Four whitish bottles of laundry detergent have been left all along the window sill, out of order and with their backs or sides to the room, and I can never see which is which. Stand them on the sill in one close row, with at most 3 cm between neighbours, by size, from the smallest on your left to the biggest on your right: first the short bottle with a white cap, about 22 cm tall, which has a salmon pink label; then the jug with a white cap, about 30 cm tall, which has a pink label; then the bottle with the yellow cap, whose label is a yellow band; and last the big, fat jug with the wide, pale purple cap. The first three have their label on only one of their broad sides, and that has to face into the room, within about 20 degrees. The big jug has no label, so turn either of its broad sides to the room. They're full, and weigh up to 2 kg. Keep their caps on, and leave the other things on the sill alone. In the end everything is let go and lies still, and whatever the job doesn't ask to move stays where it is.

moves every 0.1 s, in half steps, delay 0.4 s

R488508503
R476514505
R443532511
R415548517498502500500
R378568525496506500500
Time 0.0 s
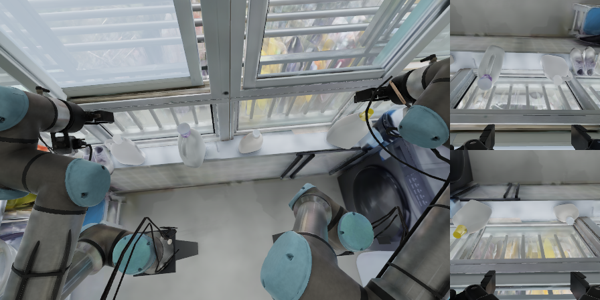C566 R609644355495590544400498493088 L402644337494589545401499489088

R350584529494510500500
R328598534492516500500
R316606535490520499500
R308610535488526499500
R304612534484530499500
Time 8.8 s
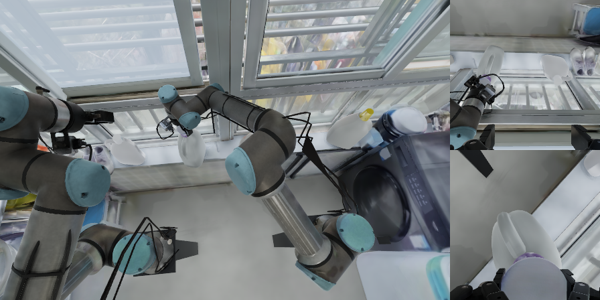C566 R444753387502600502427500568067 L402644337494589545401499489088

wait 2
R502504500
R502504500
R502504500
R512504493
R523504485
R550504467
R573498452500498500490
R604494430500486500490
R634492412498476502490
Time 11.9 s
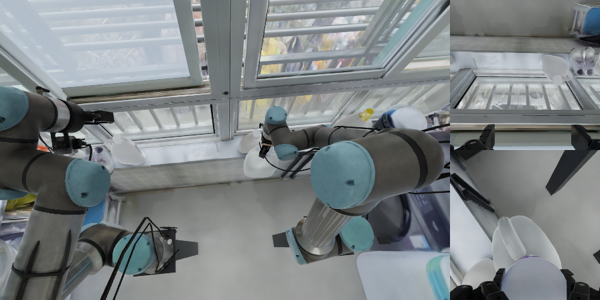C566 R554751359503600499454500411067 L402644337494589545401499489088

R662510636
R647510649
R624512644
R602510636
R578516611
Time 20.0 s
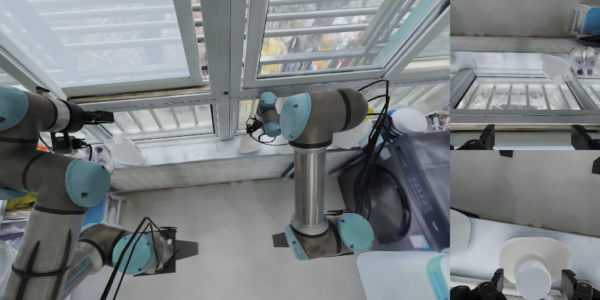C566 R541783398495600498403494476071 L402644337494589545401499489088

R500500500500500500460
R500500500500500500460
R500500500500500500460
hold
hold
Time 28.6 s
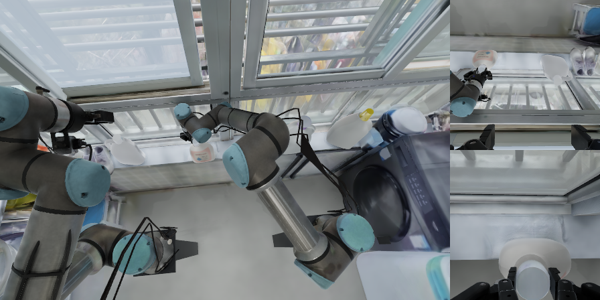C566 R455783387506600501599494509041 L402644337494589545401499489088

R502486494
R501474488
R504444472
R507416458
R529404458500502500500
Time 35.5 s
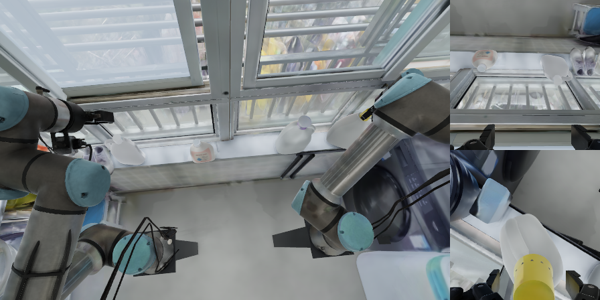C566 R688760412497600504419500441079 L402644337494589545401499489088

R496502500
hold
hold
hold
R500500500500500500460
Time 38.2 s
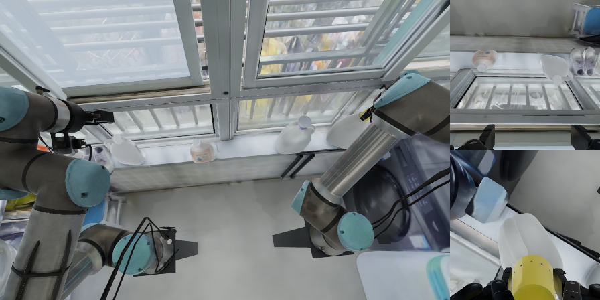C566 R687760411496600504419499441053 L402644337494589545401499489088

R504490502
R504492502
R502496502
hold
hold
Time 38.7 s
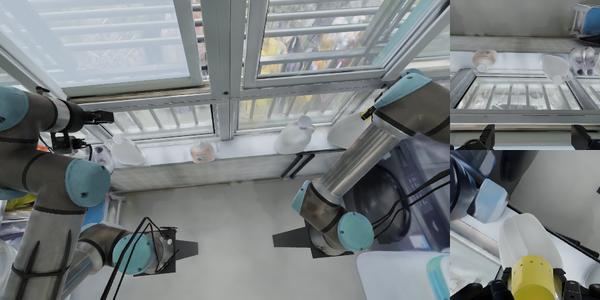C566 R687759411497600504419500441053 L402644337494589545401499489088

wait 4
R491502489
R481500481
R461500456500502500490
R442498434
R414496405498522498490
R391496379496538498490
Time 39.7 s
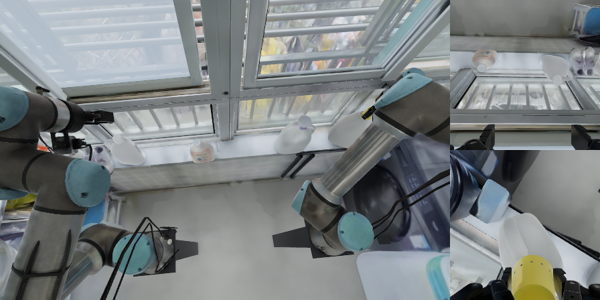C566 R687758411497600504419500441053 L402644337494589545401499489088

R380494367494568498490
R374494360494592498490
R372494362492618498490
R370496366492636500490
R363496372492648500490
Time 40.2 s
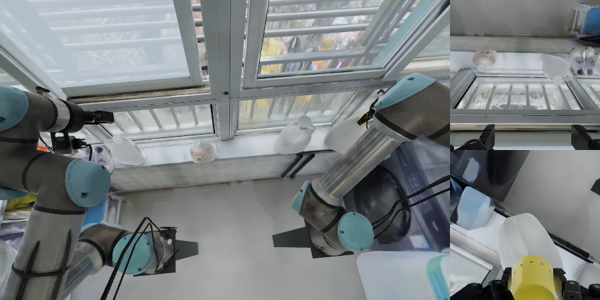C566 R676758398498600504413500450053 L402644337494589545401499489088

R357498377492656502490
R351498387492660502490
R344498394492664504490
R337498406494666504490
R331498414494668506490
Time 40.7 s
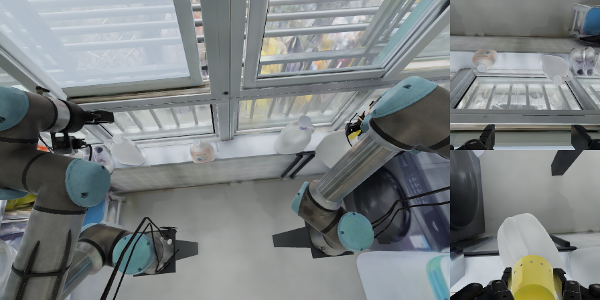C566 R656757379500600500401500514053 L402644337494589545401499489088

R324498425496668504490
R318500435498670504490
R317500447498662502490
R316500455500658502490
R300500462500644500490
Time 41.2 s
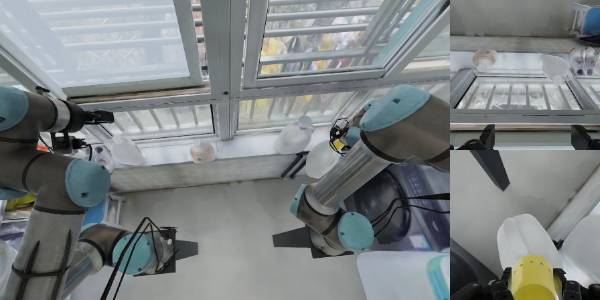C566 R634756365497600498442500582053 L402644337494589545401499489088

R284500467500632498490
R271500472498602496490
R263502476498574496490
R272502490498548494490
R289504503498526494490
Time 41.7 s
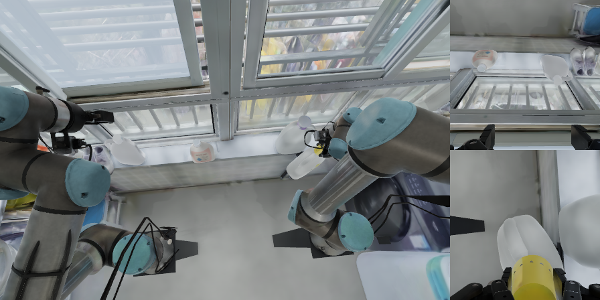C566 R609756359496600500511500599053 L402644337494589545401499489088

R316504531498514496490
R337506552498506496490
R359506578
R378508599
R400510624
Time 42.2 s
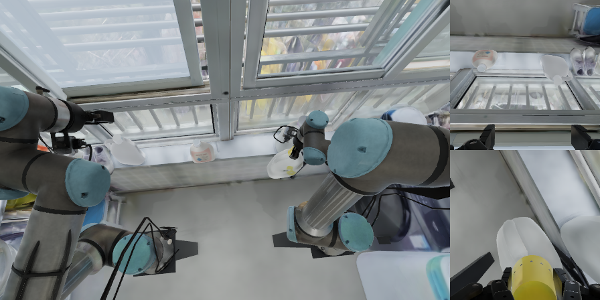C566 R576756358499600501541500591053 L402644337494589545401499489088

R417510643
R439510649
R457510648
R472516625
R482520601
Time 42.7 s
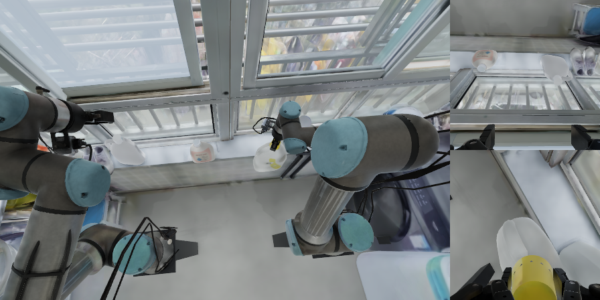C566 R557757373500600500543500590053 L402644337494589545401499489088

R490526568
R493530542
R497524522
R497518510
R500510504
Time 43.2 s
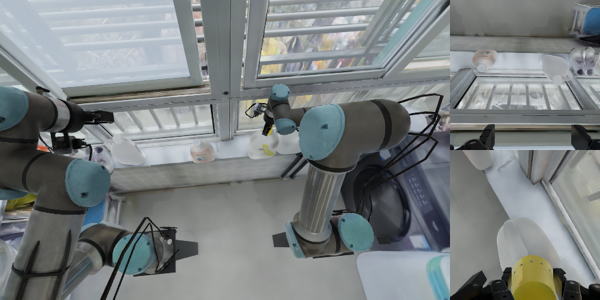C566 R551759392500600500543500590053 L402644337494589545401499489088

R500506502
hold
hold
hold
hold
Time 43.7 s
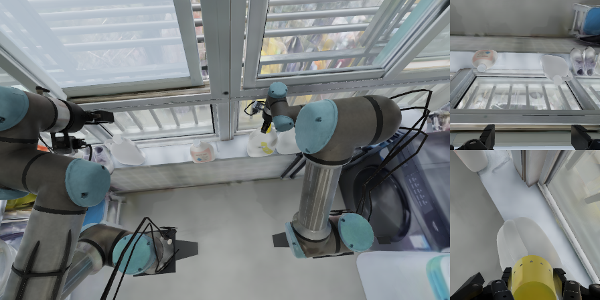C566 R551762395500600500543500590053 L402644337494589545401499489088

R502502496
R502502496498500500530
R502502496498500500530
R502500496498500500530
R502500496498500500530
R500500496498500500525 L494512506
R500500496498500500509 L487526511
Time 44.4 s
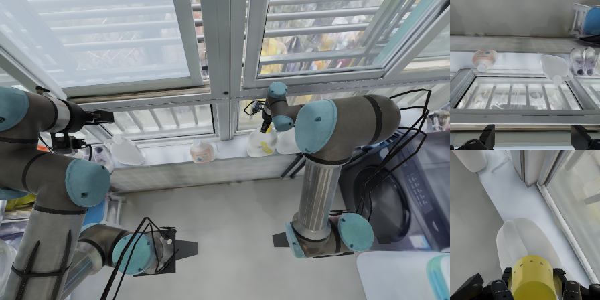C566 R551762395500600500542500591053 L402644337494589545401499489088

R500486496 L472558524498502500500
R500472496 L460586536
R500434494 L443622551490504499500
R500402496 L430652562486508499500
R504382492 L420672569480510497500
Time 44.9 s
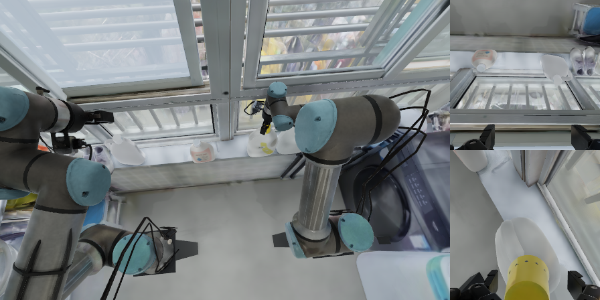C566 R551762395500600499542500591083 L401645338494589545401498489088

R509374490 L413686573474514496500
R521396485 L409692573470516496500
R533420480 L407696575468518496500
R560440466 L405698574468518498492
R585452449 L405698574468518498492
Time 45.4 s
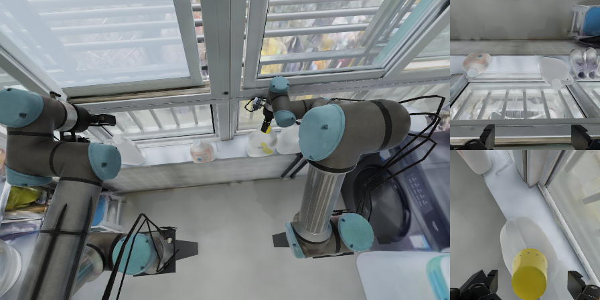C566 R551750394500600499542501591083 L392666347496592539400498493088

R614444431 L405696576468518500488
R637434418 L407696579468518500488
R654418407502500500504 L407696581468518500493
R660406401 L407696581468516500493
R662396398500500500505 L407696583472514500500
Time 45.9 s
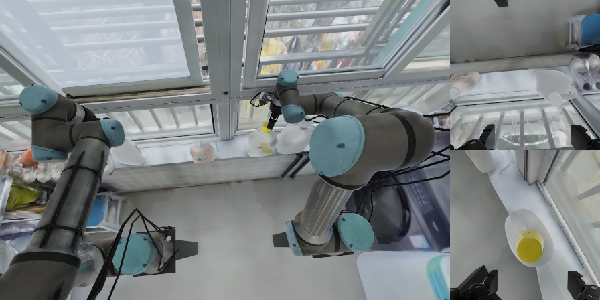C566 R559739390500600499542501591083 L378695359500597523400499502080

R660392397500500500505 L407694583476512501500
R648396405 L413680579482510501500
R634404412 L421666573488508501500
R606422430 L436632558492504502500
R581440445 L449604547
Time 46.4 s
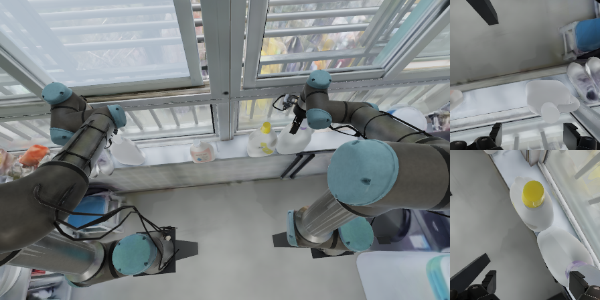C566 R583725376500600500542500591087 L364724371501600507401500511073

R552462463 L466568530
R532478476 L479542519
R517488487 L489522511
R508496492 L494510506
R504498494 L496504504
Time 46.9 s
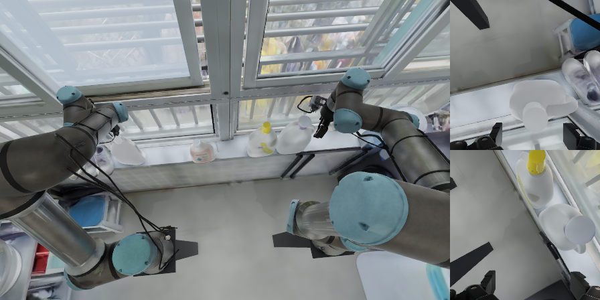C566 R600712365500600500542500591088 L354745380500600501401500514073

hold
hold
hold
hold
hold
